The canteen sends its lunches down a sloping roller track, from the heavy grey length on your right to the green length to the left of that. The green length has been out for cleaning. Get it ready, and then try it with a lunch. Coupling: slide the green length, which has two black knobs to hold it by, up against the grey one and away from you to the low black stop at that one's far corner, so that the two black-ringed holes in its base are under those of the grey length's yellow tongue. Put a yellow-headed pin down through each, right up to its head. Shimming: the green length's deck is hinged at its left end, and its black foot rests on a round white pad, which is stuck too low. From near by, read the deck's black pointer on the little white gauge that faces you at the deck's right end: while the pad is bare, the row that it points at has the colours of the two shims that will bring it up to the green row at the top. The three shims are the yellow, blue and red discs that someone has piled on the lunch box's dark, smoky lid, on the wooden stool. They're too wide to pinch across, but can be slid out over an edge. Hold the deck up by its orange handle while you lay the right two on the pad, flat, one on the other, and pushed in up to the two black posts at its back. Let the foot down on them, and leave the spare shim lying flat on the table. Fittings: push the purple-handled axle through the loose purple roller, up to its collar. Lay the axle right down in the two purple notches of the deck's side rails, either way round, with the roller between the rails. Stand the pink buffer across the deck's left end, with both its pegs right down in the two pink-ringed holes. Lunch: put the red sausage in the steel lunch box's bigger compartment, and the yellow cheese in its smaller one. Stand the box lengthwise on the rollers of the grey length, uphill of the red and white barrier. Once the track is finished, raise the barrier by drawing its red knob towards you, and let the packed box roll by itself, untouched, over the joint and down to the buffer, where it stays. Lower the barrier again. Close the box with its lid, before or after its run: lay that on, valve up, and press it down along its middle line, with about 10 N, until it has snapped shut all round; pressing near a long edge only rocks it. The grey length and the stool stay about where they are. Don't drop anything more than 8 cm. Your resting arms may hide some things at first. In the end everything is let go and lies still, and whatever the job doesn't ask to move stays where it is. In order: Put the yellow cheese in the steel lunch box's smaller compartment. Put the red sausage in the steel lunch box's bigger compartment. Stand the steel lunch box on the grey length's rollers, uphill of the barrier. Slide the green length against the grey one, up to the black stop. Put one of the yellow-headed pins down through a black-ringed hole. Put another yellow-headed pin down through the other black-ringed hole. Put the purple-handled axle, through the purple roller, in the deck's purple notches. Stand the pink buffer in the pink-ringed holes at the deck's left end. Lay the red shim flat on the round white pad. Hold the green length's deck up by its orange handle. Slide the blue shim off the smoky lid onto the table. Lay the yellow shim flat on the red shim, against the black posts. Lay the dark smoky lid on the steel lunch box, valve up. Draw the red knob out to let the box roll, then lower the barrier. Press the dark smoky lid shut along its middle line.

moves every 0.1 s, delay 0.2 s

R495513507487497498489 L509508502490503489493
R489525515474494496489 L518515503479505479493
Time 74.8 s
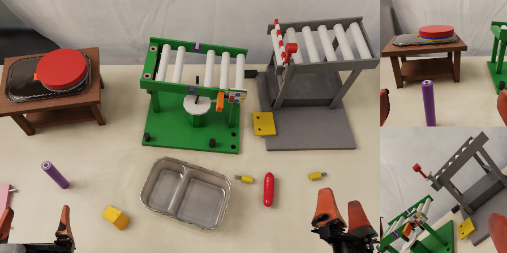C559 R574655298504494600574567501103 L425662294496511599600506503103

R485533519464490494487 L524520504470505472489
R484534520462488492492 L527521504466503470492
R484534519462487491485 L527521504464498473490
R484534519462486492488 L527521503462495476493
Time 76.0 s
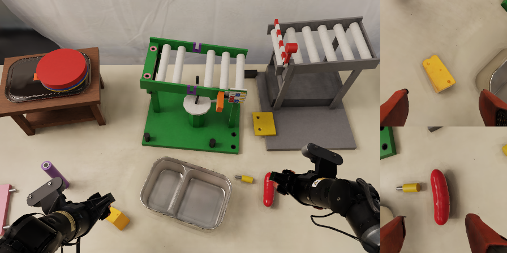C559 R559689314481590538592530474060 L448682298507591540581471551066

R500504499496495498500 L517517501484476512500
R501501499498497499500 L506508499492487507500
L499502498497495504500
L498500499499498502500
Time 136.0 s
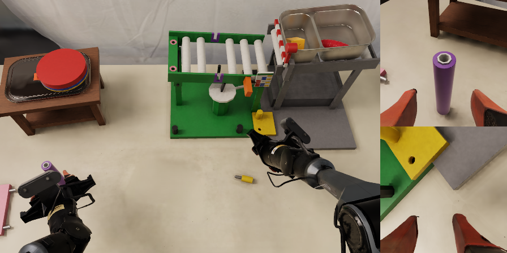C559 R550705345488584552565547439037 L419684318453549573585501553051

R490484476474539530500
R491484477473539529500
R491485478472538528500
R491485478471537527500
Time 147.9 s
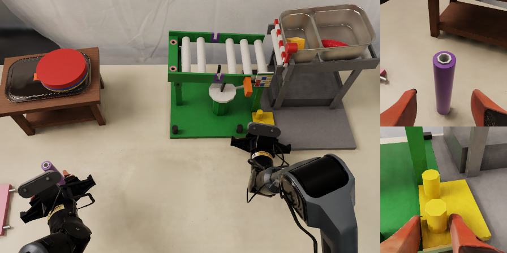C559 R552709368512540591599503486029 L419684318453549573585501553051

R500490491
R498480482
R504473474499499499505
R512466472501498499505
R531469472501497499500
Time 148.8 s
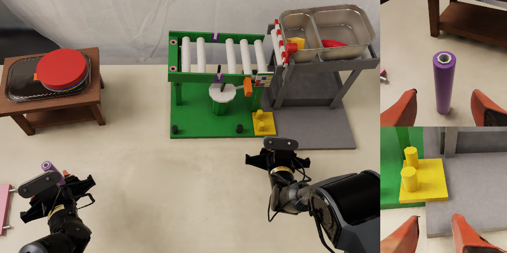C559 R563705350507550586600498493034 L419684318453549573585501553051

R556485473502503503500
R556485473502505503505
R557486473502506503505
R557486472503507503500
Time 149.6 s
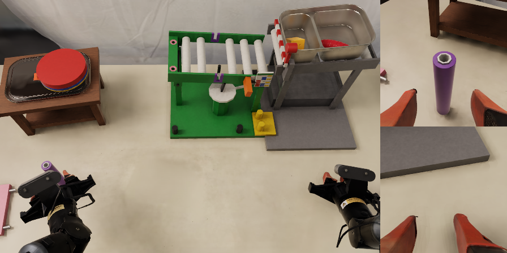C559 R600706327511560579598505483038 L419684318453549573585501553051

R562486472503506497500
R563486472502503494500
R563489470500501493500
R543489481501500494500
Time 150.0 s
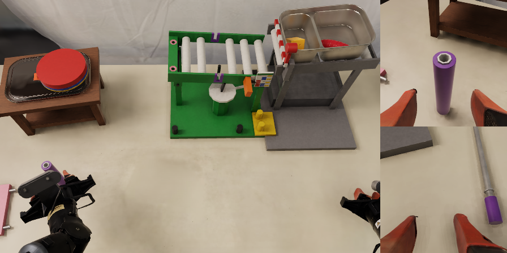C559 R619706315516562577597507475038 L419684318453549573585501553051

R524489493502500496500
R512488502504500497500
R509488504504501497500
R510487504504501497500
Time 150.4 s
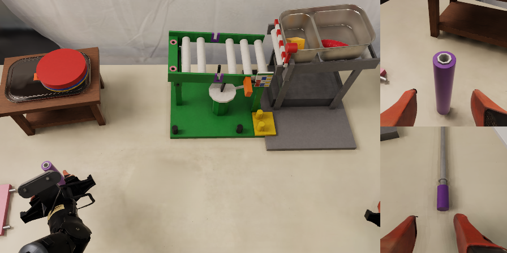C559 R630707308517564575597503475038 L419684318453549573585501553051

R510487505505501497500
R508488504504501497500
R505490504504500498500
R503493503503500498500
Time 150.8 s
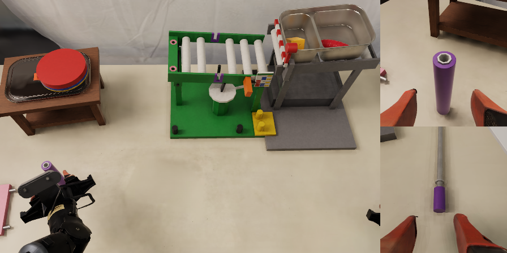C559 R631706309518563575597503475038 L419684318453549573585501553051

R502495502
R501497501
hold
hold
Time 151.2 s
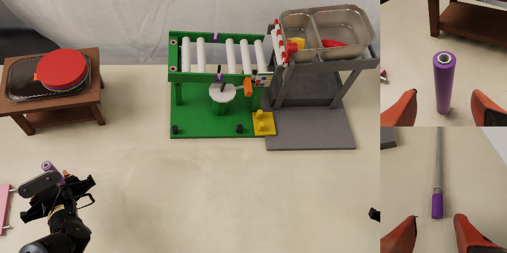C559 R632704309518561577597502475038 L419684318453549573585501553051

hold
hold
R502508507 L495508508499500500489
R504515513 L491515514499500500489
R504517514 L492518515500500499494
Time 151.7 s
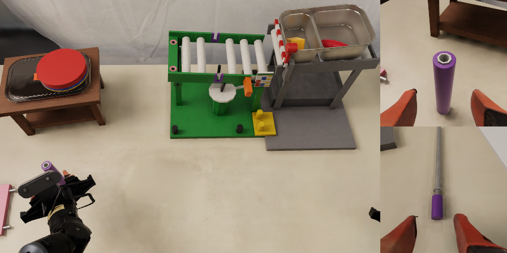C559 R632704310519560577597502475038 L418684318453549573585501553049

R503517514500500501492 L495515514
R502516513500500501492 L496511511
R501514513500500501495 L496509509
R501512511 L497508507
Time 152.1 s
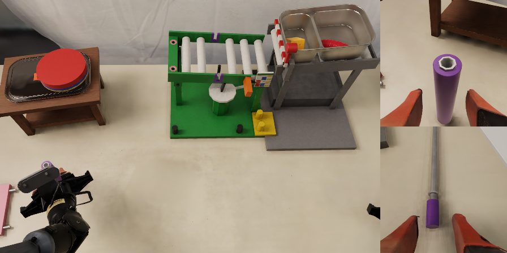C559 R634709314520560577596502473031 L415689323453550573584501554041

R500510509 L498507507499501500495
R500509508 L498506508500501500495
R499509507 L498506508
R499508507 L498505509
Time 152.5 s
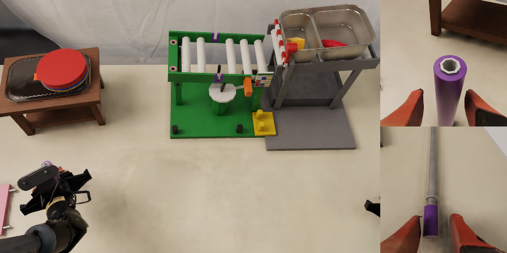C559 R635711316521560577596502473030 L414691324453550573584501554038

R499508506 L498504509
R498506505499499500486 L499502507500500500489
R498505503499499500486 L501501505500500500489
R497504502499499500493 L501501504500500500494
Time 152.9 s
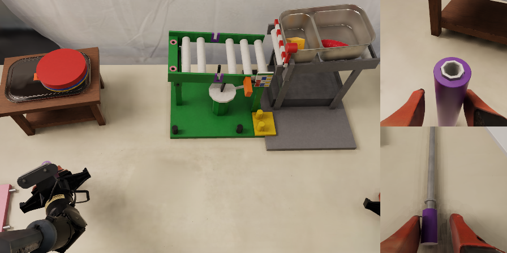C559 R635713318521560577596502473027 L412692326453550573584502553034

R497504502 L501502503
R497504502 L501502502
R497504501 L501501502
R497504501500499501483 L501500502500500500474
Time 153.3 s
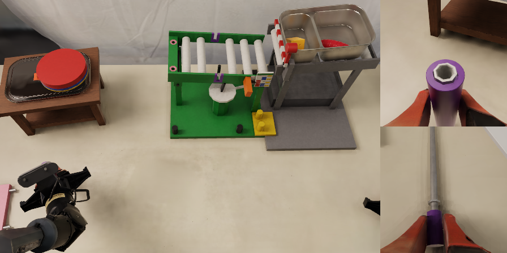C559 R636713318521560577596501473017 L412692326453550573584502553026

R498503501500499501483 L501500502500500500474
R499502500500499501486 L500500501500500500477
R499502499499500501487 L500500500500500500477
R499502499499500501487 L500500500500500500477
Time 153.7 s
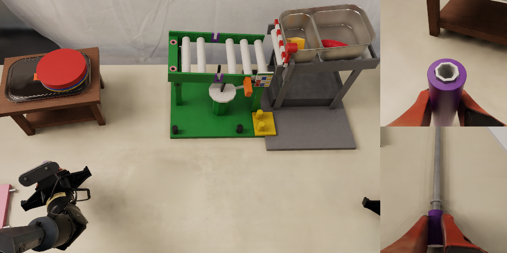C559 R635713319521560577596502473014 L413693327453550573584502553024

R498502499
R499502499
R499502499
R499501499
R499501499
R499501499
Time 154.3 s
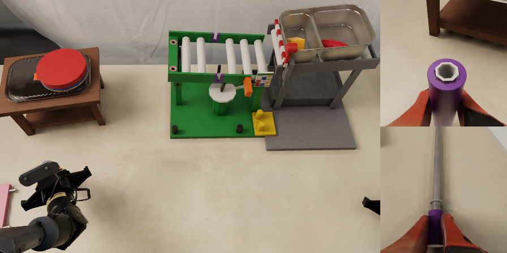C559 R635713319520560577596502473014 L413693327453550573584502553024

R499501499
hold
hold
R499501499
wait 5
R494480499 L503480500
R488459498 L507459501
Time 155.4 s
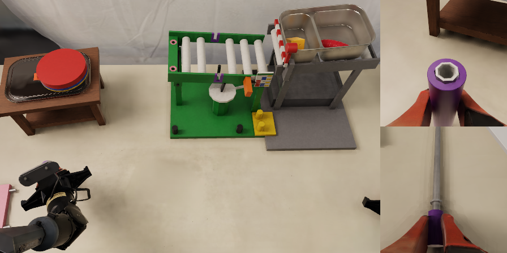C559 R635713319520560577596502473014 L413693327453550573584502553024

R468457499502495500490 L517460502504502485490
R450463501504489499490 L527472503507504469490
R437473502505485499490 L540486505506507457490
R432478502505483499490 L548490507504509454490
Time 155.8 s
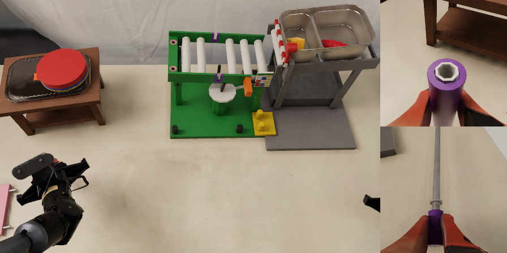C559 R629704317518563576597502476014 L415683328457552574584493553024

R432478502506481498490 L554490508500509453490
R432476504508480498490 L556490508497510454490
R430475504509478497490 L557488509493511456490
R429475504510476497490 L557488508489511455490
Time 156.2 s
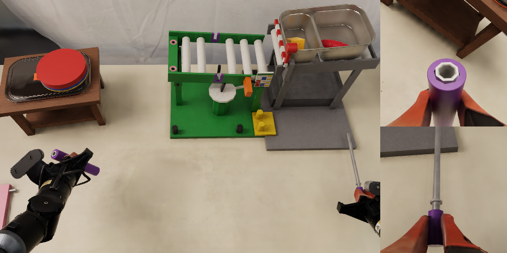C559 R607700315504563578600499495014 L429681330492562578573451547024

R429476504510473497490 L556490506484512458490
R428476503510471497490 L555492504481515461490
R427475502510468497490 L554491503478516464490
R426476501510467497490 L552490502477517465490
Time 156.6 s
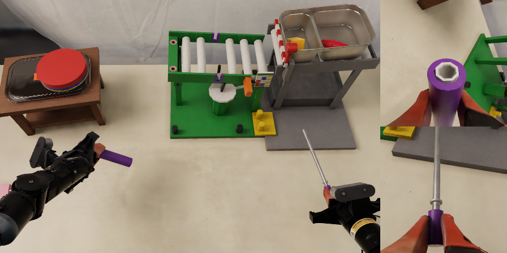C559 R585694314486559579597494522014 L446678335532565569546426548024

R425476500510464499490 L535492499484512477490
R425476499509463499490 L519494497492507488490
R425474499508461500490 L508496497498503496490
R426472500508461501490 L503496498
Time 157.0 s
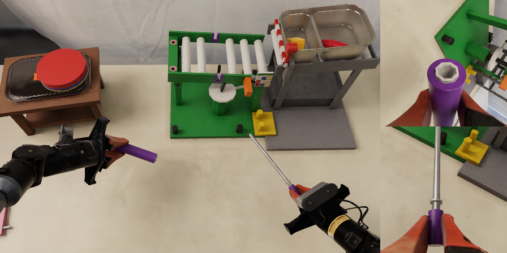C559 R562690313460556572581486557014 L460676337562562549528425559024

R426472499507461502490 L503496498
R425474496506461502490 L503496498
R448480497504474503490 L502496499
R471486498502486504490 L502497499
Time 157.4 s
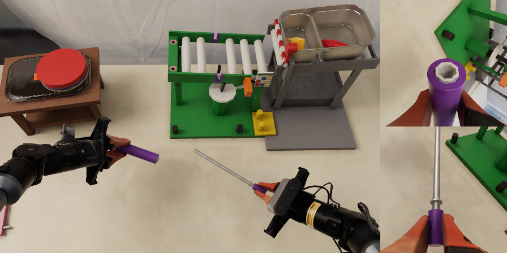C559 R538684312434555552549479585014 L461676336563561548527425560024

R488491499501495504490 L501498500
R493491500500497504490
R493491500501498505490
R494491500501498505490
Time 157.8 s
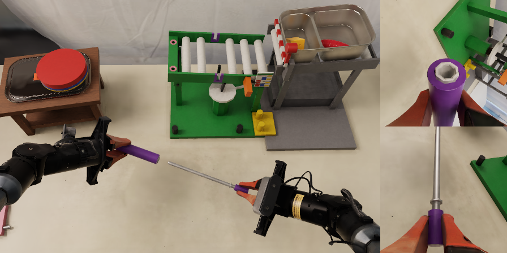C559 R530682311427555541534477591014 L461676336564561547527425560024

R494492500501498504490
R496494501501499503490
R498496502
R499498501
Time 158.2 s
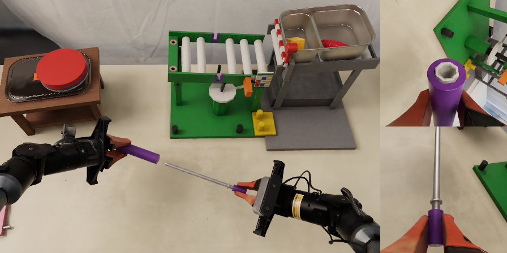C559 R528681311425553540533478592014 L461676336564561547527425560024

hold
hold
hold
hold
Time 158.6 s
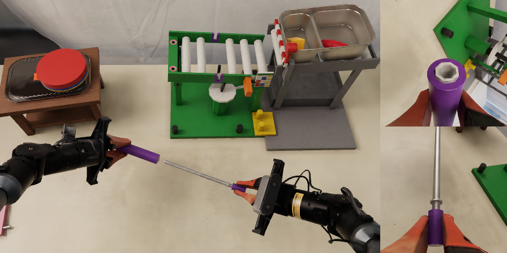C559 R528680311424552540534478592014 L461676336564561547527425560024

R499499501
R497499503500498500490
R496498505
R495499505
R497500502
hold
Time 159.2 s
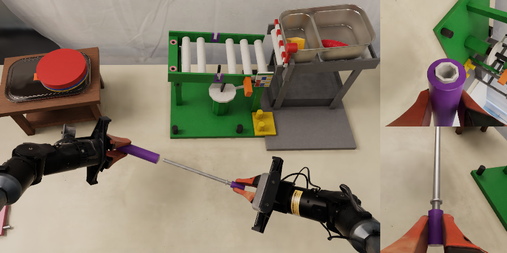C559 R527680312424551539532478592014 L461676336564561547527425560024

hold
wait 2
R499501502500499499490
R498500503
R498500503
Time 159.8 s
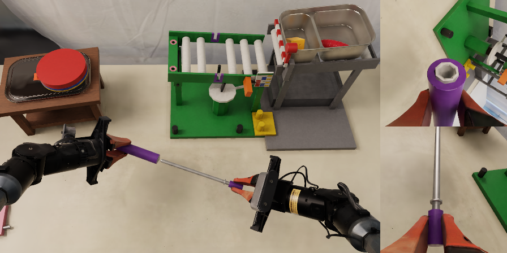C559 R526680313423551539531478592014 L461675336564561547527425560024

R498501503500499500490
R498502503
R498501503500499499490
R496499504500498499490
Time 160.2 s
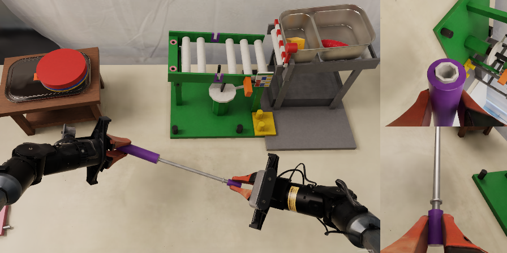C559 R525679314423551538530478593014 L461675336564561547527425560024

R496499506
R496500505500498499490
R498500502
hold
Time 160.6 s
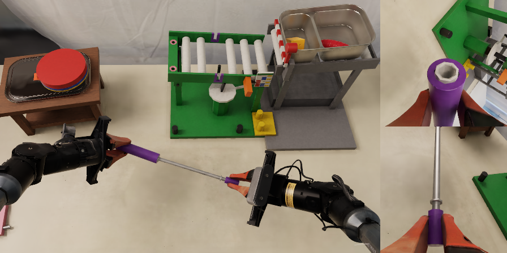C559 R524679315422551536529478593014 L461675336564561548527424559024

hold
hold
R494502499501502501490
R486503498501504503490
R473501503501504502490
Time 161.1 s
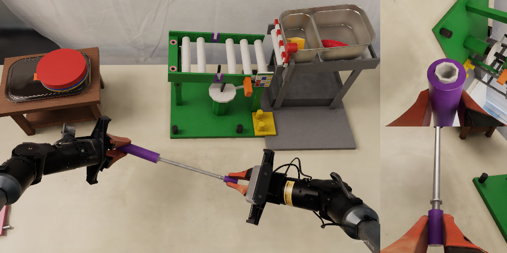C559 R523679316422551536528477593014 L461675336564561548527424559024

R464499508501503502490
R458496513
R457495516
R456495517
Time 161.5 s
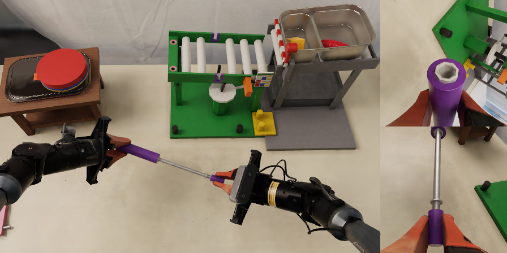C559 R514679317422549539532478592014 L462675336564561547528424559024

R456495517
R459495516
R461496516
R470497513
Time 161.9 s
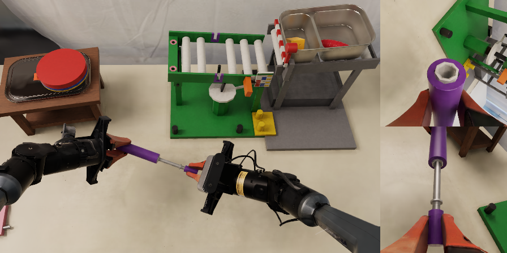C559 R498678322422549539532477592014 L462675336564561547528424559024

R477498510
R488499505
R495500502
hold
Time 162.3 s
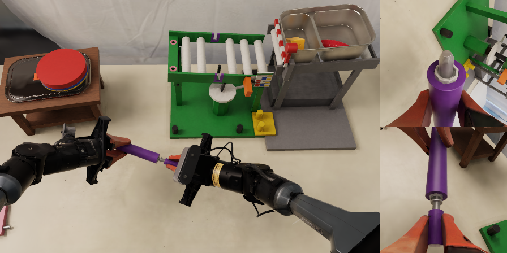C559 R488677326422549539531476592014 L461675336564561548528424559024

hold
hold
hold
hold
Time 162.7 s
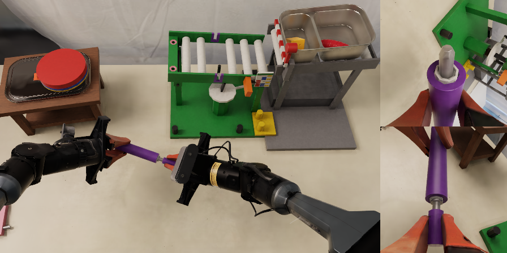C559 R487677326422549539531476592014 L461675336564561548527424559024

hold
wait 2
L501500499499500500533
L501500499499500500533
L501500500500501500527
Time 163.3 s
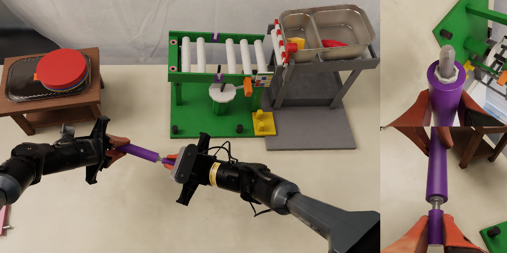C559 R487677326422549539532476592014 L461675336563561548527424560026

R500497500 L499500500500501500508
R500496500
R500497500 L498500501
R500497500 L499501501
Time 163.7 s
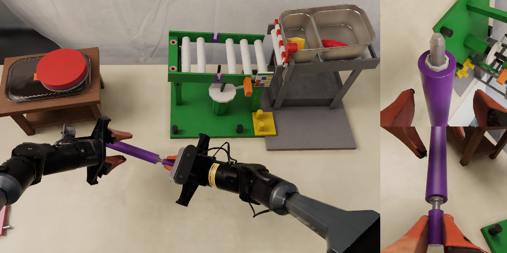C559 R487678326423551539532477592014 L462675336565560547526425560056

R500497500 L490492495
R500497500 L481484489
R500497500 L474477484
R499498500 L472474481
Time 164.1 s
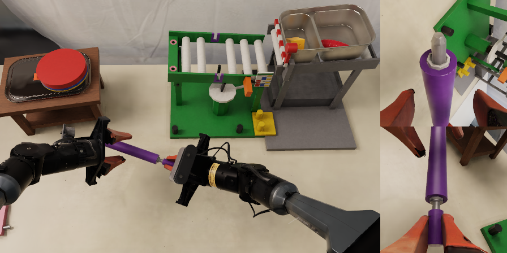C559 R487678326423551539532477592014 L460674335565561546528425560056

R509484514499509504490 L482482487
R518471528498519506490 L491490493
R527465543496527508490 L497496498
R533467551495530508490 L498497500
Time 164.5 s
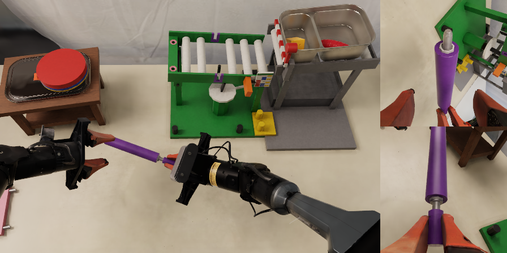C559 R488676327423549542535478591014 L453668330565561546528425560056

R536475554492533509490 L498496500
R537480554489535510490 L498497500
R538483554488536512490 L499497500
R538488555488535513490
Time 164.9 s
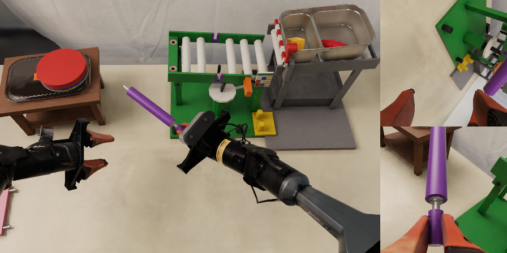C559 R497664344436544563565487575014 L453668330565561546528425560056

R539493555488536514490
R540496555487537515490
R540501554488535514490
R540507553490532512490
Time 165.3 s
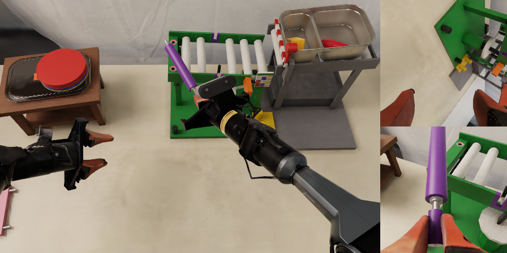C559 R507658362457544579589508545014 L453667330565560547527425560056

R532519543488524509490
R524527532487518506490
R514523517490510502490
R507515506494504499490
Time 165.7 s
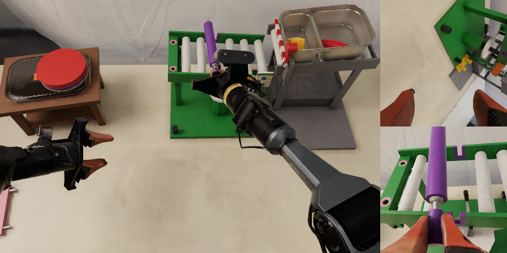C559 R519661380479550584596527508014 L453667330565560547527425560056

R504507501497501497490
R502503500499500497490
R503503501499500497490
R503503500499500497490
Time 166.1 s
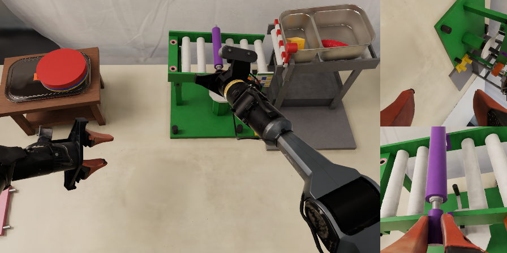C559 R520664382481554582596529503014 L453667330565560547527425560056

R503503500499500497490
R502503500
hold
hold
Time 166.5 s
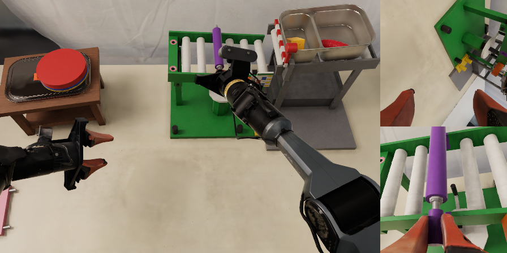C559 R520664382482554582596527503014 L453667330565560547527425560056

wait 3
R499503500
R499507500
R499510500
R498511500
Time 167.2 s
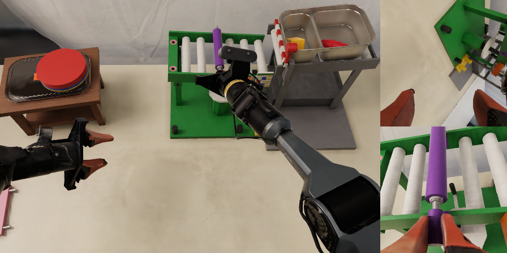C559 R520665382483555582596526503014 L453667330565560547527425560056

R497511500
R496510499
R496513498499499500490
R497514498
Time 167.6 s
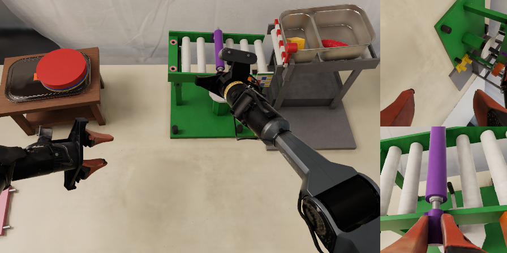C559 R521667382483554582596526502014 L453667330565560547527425560056

R497513498
R498512497
R498512497
R498512497
